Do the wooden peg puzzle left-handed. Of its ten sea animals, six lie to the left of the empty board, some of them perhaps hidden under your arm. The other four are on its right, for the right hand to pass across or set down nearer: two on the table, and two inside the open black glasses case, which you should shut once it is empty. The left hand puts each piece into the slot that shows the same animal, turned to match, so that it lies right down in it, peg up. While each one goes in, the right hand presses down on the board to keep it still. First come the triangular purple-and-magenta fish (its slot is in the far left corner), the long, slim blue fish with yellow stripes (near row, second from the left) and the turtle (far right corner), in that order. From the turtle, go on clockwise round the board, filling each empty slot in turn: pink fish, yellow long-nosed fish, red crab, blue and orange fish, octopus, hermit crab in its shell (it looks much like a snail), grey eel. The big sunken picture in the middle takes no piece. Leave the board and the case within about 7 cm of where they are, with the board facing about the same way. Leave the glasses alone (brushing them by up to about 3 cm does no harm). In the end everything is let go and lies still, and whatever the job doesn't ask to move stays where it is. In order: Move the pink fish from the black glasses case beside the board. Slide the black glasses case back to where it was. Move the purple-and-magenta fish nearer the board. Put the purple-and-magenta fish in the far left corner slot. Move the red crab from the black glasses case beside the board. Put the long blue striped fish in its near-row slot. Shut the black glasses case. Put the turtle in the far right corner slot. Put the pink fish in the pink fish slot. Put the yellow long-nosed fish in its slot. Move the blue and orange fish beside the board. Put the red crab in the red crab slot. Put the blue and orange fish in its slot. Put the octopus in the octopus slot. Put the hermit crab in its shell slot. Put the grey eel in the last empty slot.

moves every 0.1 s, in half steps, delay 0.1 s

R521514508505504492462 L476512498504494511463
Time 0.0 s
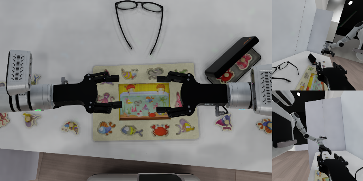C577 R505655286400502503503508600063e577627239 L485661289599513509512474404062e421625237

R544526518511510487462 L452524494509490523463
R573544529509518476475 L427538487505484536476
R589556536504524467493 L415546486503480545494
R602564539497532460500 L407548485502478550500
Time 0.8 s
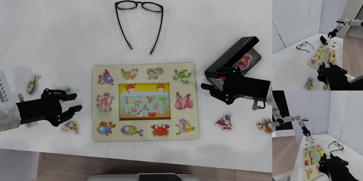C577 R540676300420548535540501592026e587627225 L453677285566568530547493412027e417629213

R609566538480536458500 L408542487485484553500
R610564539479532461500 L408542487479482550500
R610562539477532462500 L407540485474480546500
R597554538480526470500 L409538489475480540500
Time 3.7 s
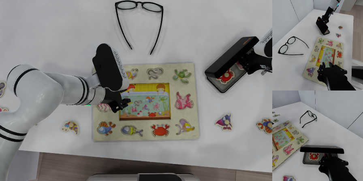C577 R568705323465586536572500570012e586621243 L486691293540591514532500405027e426627237

hold
R500488500
R500476500
R507474496
R510476489
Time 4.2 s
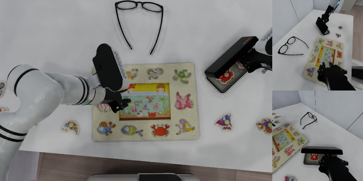C577 R568702323465586536572500570012e587621241 L486691293540590514532500405027e426627237

R513446478499506498490
R513414471499510498490
R499398482499514498490
R484390496499518498490
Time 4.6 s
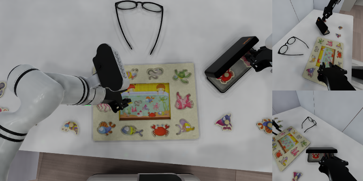C577 R569686319468587538578501563012e589621237 L486691293540590514532500405027e426627237

R437420519502518499490
R404460530502522499490
R373486529500520500490
R372494535502518499490
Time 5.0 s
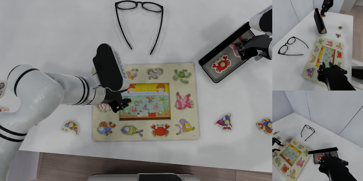C577 R552675324476587543588501548012e582623240 L486691293540590514532500405027e426627237

R380518532503518501490
R389538529503520501490
R414576519500520500490
R429598517502516499490e455508499
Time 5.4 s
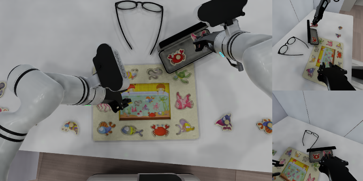C577 R531683330483586548594500534012e566626245 L486691293540590514532500405027e426627237

R447602508500514500490e473500505
R457584514502510499490
R470564508502506499490
R477544504501502502490
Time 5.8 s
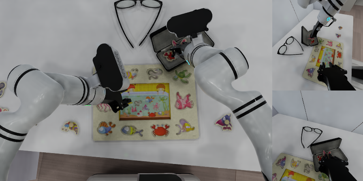C577 R523701332488586549597500525012e559627245 L486691293540590514532500405027e426627237

R492534495e508492514
R500500500500500500490
R500500500
R497508499
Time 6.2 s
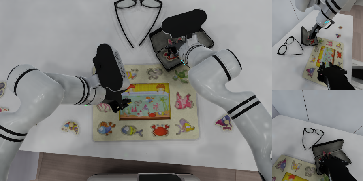C577 R522701333487586550597499525012e558627246 L486691293540590514532500405027e426627237

R496502500
hold
hold
hold
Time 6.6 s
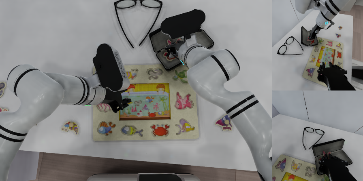C577 R521701333487585550597499526012e558627246 L486691293540590514532500405027e426627237

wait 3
R502494496
R507490491499500503490
R510486485
R517484481e540498497
R517478474e550496498
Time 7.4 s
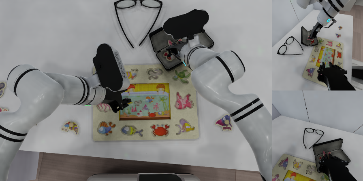C577 R521698331485585550597502525012e561628244 L486691293540590514532500405027e426627237

R528474472
R538482450499506498490
R546490428499510498490
R556506418496514498490e559510446
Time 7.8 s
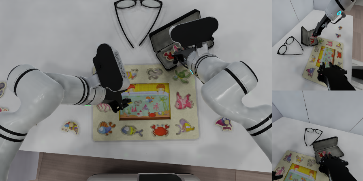C577 R527693321487585551597501523012e570629238 L486691293540590514532500405027e426627237

R559514419497516499490e563502449
R563516423498512497490
R561518422496514498490
R548526432497512499490
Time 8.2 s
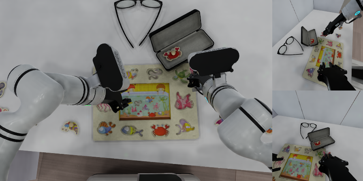C577 R537695305493586551599501513012e580630227 L486691293540590514532500405027e426627237

R541536440497510499490e548484467
R528532458497508499490e560472506
R527520475
R512508493
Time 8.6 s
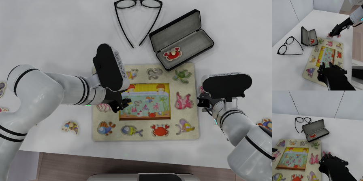C577 R543701296495586550600501507012e587628222 L486691293540590514532500405027e426627237

R506502499e514490515
Re508492514
hold
hold
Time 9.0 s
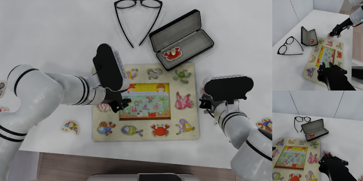C577 R544701296496586550600501507012e590626224 L486691293540590514532500405027e426627237

hold
R501510497
R501520497
R502522499e517478541
R502516503e517474548
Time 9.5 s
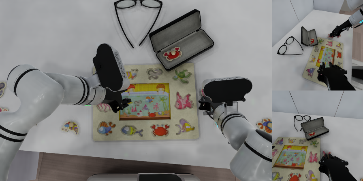C577 R543704295495587550600502506012e590625225 L486691293540590514532500405027e426627237

R504510507
R503510505
R501506502502502499514e502490520
R502502499500502500513e503492517
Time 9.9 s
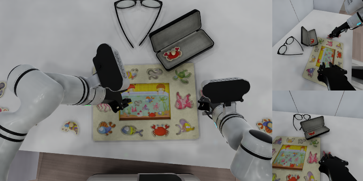C577 R543707295496586550600502506014e592622231 L486691293540590514532500405027e426627237

R504500502501498497510e500500500
hold
hold
R504498502e499504491
